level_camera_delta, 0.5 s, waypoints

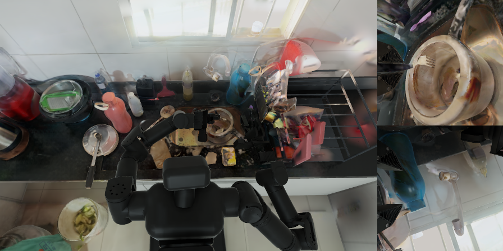R 293 917 553, -18 10 98, 31 -94 16, 56. L 167 1095 633, 49 71 50, -87 37 33, 15. Camera 1185, 0 89 46, 100 0 0

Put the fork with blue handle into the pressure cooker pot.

R500500500500500500501 L518599502500502502485
